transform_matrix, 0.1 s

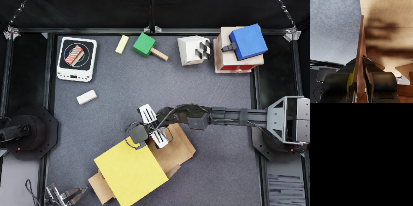R -1 62 67, -26 61 -75, -88 -47 -8, 3. L -198 248 52, 45 -72 -52, 84 54 -2, 0. Camera -3 -1 857, 14 0 -99, 0 -100 0
right matrix: 0.398 -0.880 -0.258 -0.001 -0.640 -0.468 0.610 0.062 -0.657 -0.078 -0.749 0.067; gripper: 0.003
left matrix: -0.293 0.841 0.454 -0.198 0.430 0.540 -0.724 0.248 -0.854 -0.017 -0.520 0.052; gripper: 0.000

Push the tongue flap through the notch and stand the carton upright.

right matrix: 0.408 -0.875 -0.259 -0.004 -0.643 -0.478 0.599 0.062 -0.648 -0.078 -0.757 0.062; gripper: 0.000
left matrix: -0.277 0.840 0.466 -0.193 0.436 0.542 -0.718 0.250 -0.856 0.005 -0.517 0.046
